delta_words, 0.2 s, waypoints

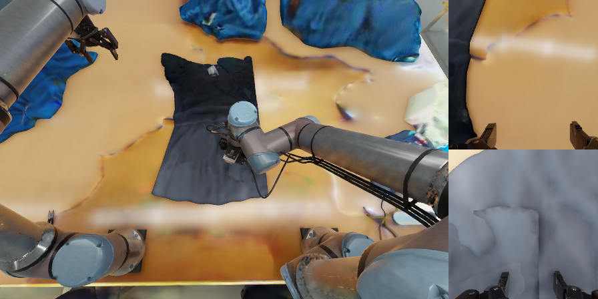R 50 722 275, 0 100 -1, -92 0 40, 56. L -445 500 571, 0 100 0, -98 0 -17, 87. Camera 759, 0 92 39, 100 0 0

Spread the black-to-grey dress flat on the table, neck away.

R down 4 tipaway 0 close 1 L right 0
